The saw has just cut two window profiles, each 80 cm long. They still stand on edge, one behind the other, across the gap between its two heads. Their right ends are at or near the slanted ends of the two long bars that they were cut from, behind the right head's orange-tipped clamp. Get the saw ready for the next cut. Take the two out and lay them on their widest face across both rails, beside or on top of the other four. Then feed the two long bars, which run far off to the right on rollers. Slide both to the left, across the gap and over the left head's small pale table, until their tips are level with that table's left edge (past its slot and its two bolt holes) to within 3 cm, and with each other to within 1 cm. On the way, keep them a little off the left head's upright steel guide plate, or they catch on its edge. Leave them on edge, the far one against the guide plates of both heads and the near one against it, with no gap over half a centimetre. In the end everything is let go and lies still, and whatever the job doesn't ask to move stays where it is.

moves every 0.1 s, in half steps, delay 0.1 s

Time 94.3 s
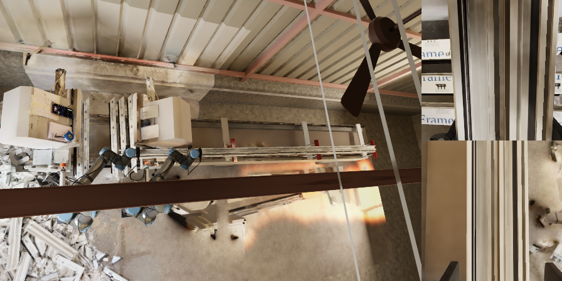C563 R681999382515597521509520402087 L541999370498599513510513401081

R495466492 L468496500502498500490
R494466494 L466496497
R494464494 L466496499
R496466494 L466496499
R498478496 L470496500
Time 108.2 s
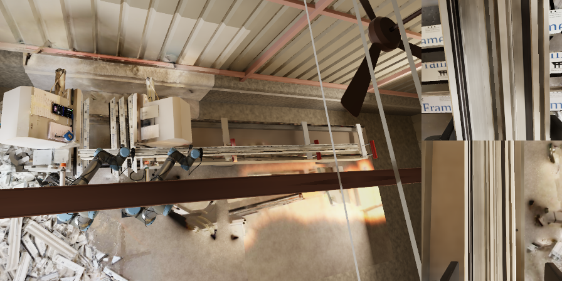C563 R679999380515597521509520402087 L534999371499599514505514401088

L520500503
L516502501
L516500501
L514502501
L514500501
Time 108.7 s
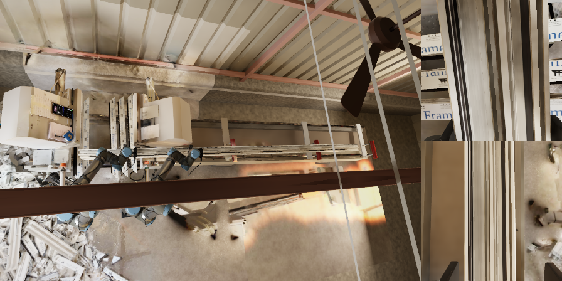C563 R679999380515597521509520402087 L538999372499599514504514401088

L512502501
L510500501
L508500503
L508500501500502500500
L508502501
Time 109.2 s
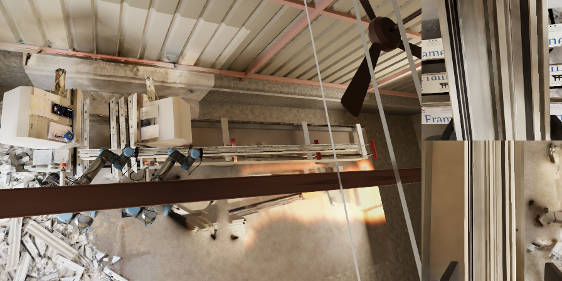C563 R679999380515597521509520402087 L540999372499599514504514401088

L508502501
L508500503
L506500502
L506500500
L506502500
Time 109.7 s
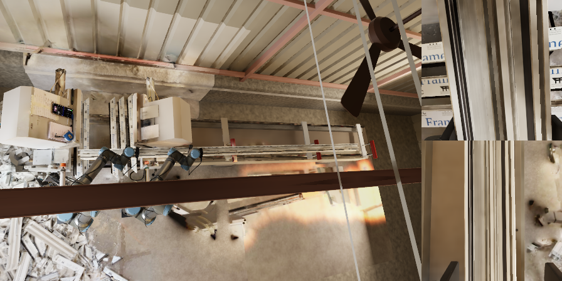C563 R679999380515597521509520402087 L541999372499599514503514401088

L506500500
L504502500
L504500500
L506500500
L506500500
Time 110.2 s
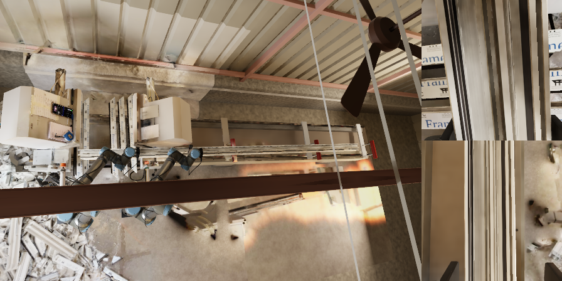C563 R679999380515597521509520402087 L543999372499599514503514401088

L506502500
hold
hold
hold
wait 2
L500500500500500500460
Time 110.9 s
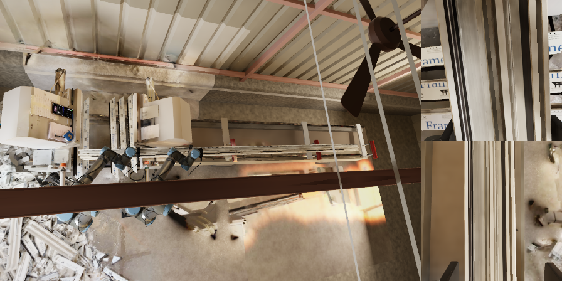C563 R679999380515597521509520402087 L543999372499599514503514401088

L500500500500500500460
L500500500500500500460
L500500500500502500460
L500500500500502500460
L500500500500502500460
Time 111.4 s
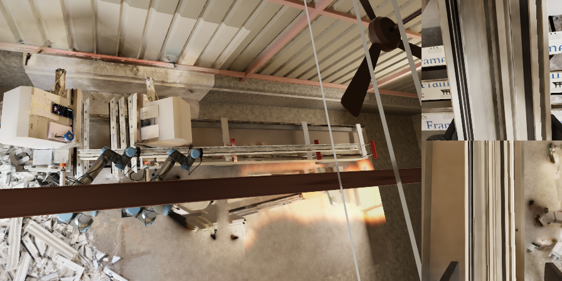C563 R679999380515597521509520402087 L543999372499599514503514401085

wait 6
L500498500
L500496500
L488496497
L476496496
L466496495500498500490
L464496499
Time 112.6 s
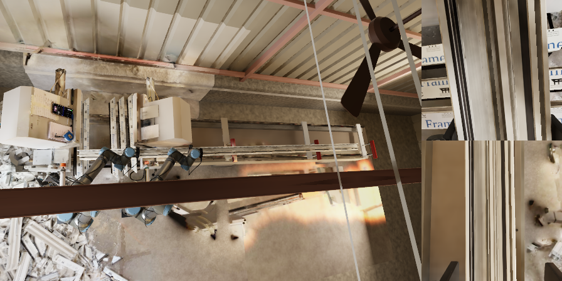C563 R679999380515597521509520402087 L541999372499599514503514401085

L464498499
L462498499
L464498497
L468498498
L468498498
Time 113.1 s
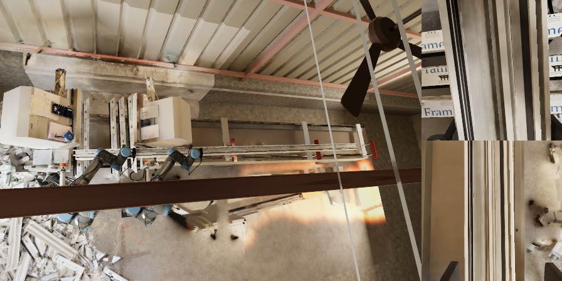C563 R679999380515597521509520402087 L534999371499599514504514401085

L466498497
L462498497500498500490
L464498497
L464498497
L464498497
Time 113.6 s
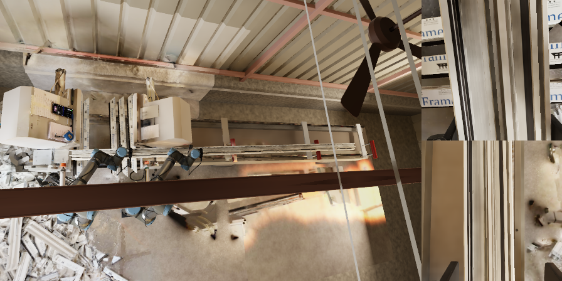C563 R679999380515597521509520402087 L526999370499599514504514401084

L462498497
L466498497
L466498497500498500490
L468498498
L464496499
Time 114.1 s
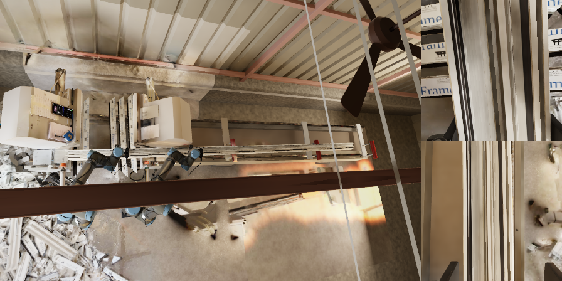C563 R679999380515597521509520402087 L519999370499599514505514401084

L464498499
L462498499
L462498499
L462498497500498500490
L466498497
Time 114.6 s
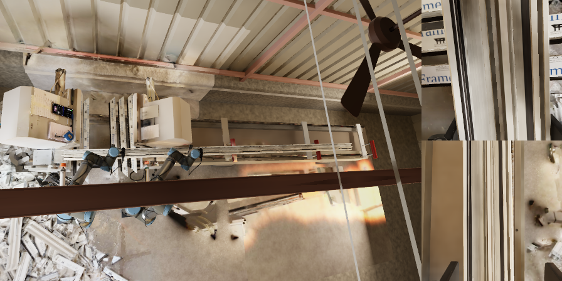C563 R679999380515597521509520402087 L513999369499599514505514401084

L466498497
L466498499
L464498499500498502490
L464498499
L462498499
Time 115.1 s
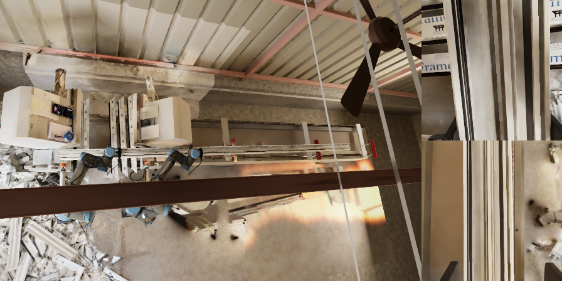C563 R679999380515597521509520402087 L505999369499599513506513401083

L460498499
L462498499
L466498497502498500490
L468496498
L466496499
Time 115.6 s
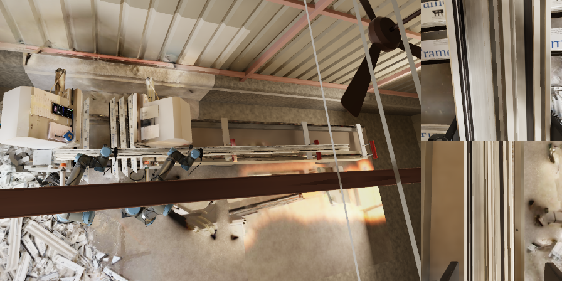C563 R679999380515597521509520402087 L498999368499599514507514401083

L464498499
L462498499
L464496499500498500490
L464496499
L464496499
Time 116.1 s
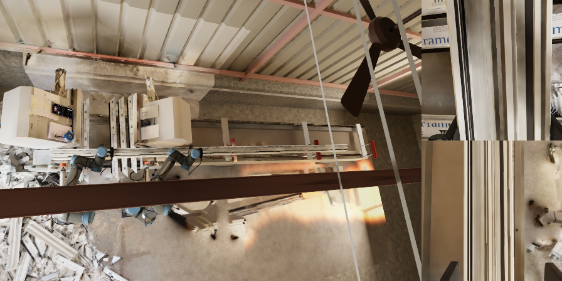C563 R679999380515597521509520402087 L490999368499599513508513401083

L466498499
L466498499
L466498499502498500490
L464498497
L464496497
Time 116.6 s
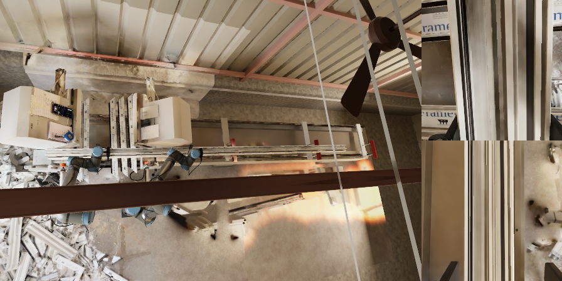C563 R679999380515597521509520402087 L484999367499599514508514401083

L464496499
L464498499
L464498499500498500490
L466498499
L470496498
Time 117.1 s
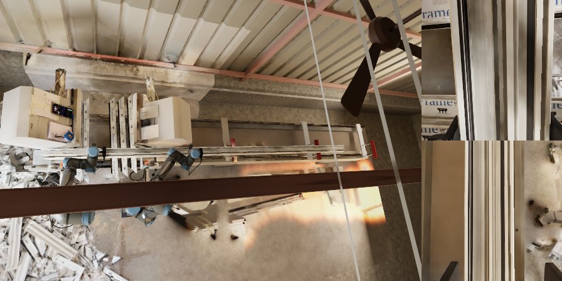C563 R679999380515597521509520402087 L476999367499599513509514401083

L472496498
L474498498
L476498500
L480498500
L480498500
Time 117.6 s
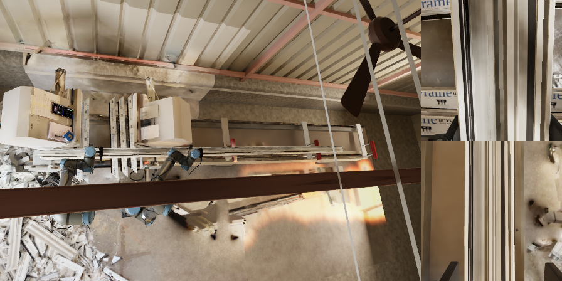C563 R679999380515597521509520402087 L471999366499599513509513401083

L482498499
L482498499500498500490
L484498499
L486498499
L488498499
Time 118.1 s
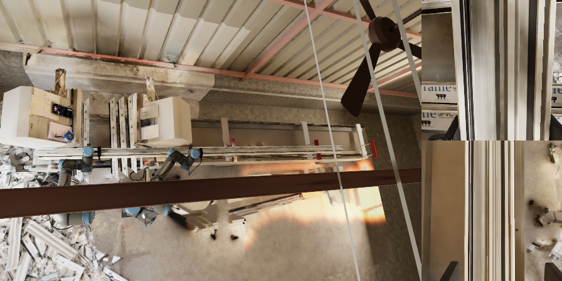C563 R679999380515597521509520402087 L468999366499599513510513401083

L488496499
L488498501
L488498501
L490498501
L490498499
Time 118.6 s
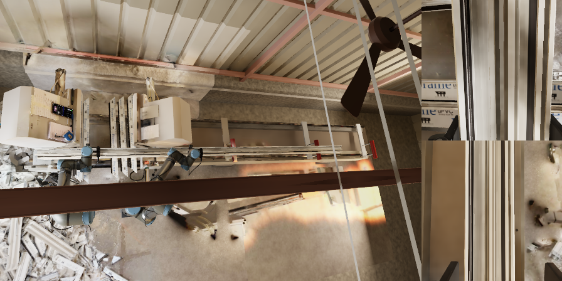C563 R679999380515597521509520402087 L466999366499599513510513401083

L490498499
L490498499
L490498501
L492498501
L492498501
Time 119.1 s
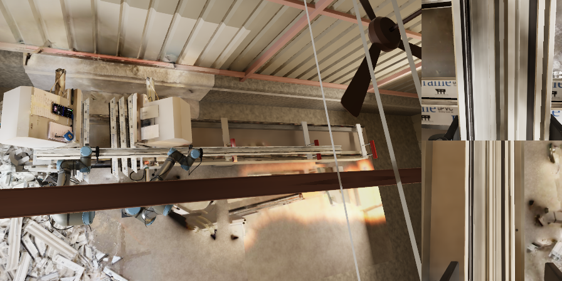C563 R679999380515597521509520402087 L465999366499599513510513401083

L490498499
L490498499
L490498499
L492498501
L494498500
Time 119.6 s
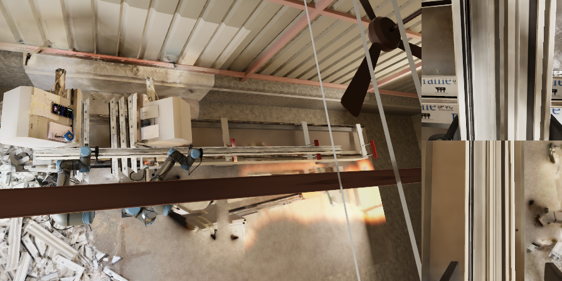C563 R679999380515597521509520402087 L464999366499599513510513401083

L496498500
L496498500
L496498502
L496498502
L496498502
L496498500
L496498500
L496498502502498502514
L498498504502498502505
L496498504502498502505
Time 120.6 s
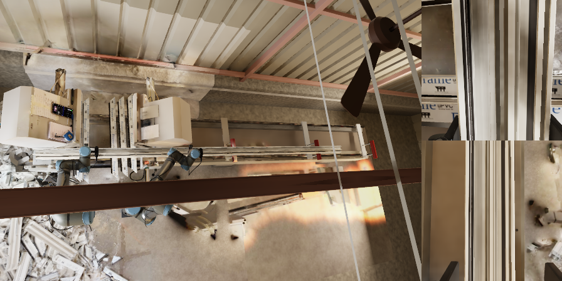C563 R679999380515597521509520402087 L463999366498599514511514402084

L498498504
hold
L500498504
hold
L500498504
L500498504
L500498506
L500500500
hold
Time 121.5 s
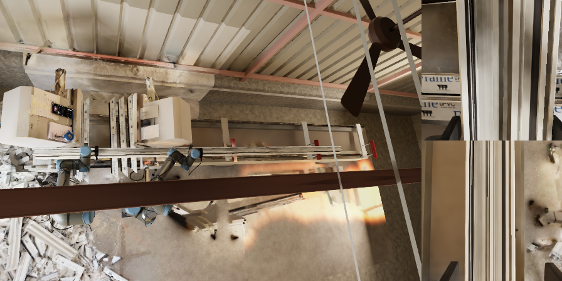C563 R679999380515597521509520402087 L463999367498599514511514402088

hold
hold
hold
L500460494
L503420488
L505388484
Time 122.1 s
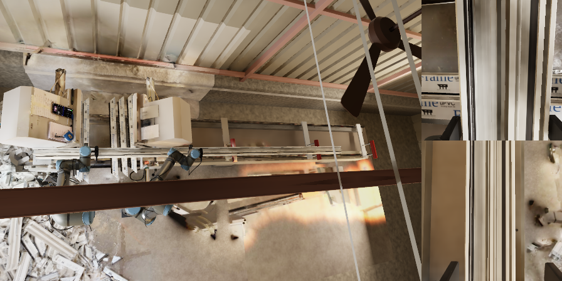C563 R679999380515597521509520402087 L463999366498599514511514402088

L507390481
L511390481
L514392479
L516390479500502500500
L514392479
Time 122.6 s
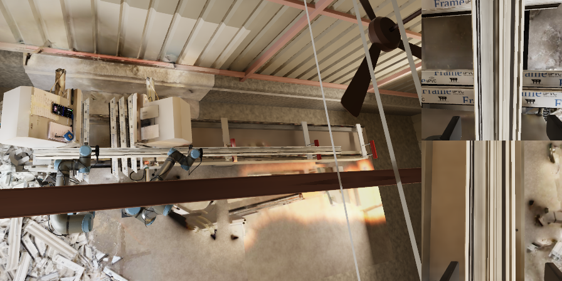C563 R679999380515597521509520402087 L466999361498599514511514402088

L516390479
L516392479500502500500
L511430487
L504470494
hold
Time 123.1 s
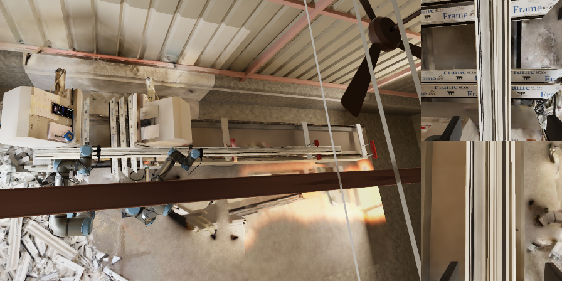C563 R679999380515597521509520402087 L469999358498599514509514401088

hold
hold
hold
hold
hold
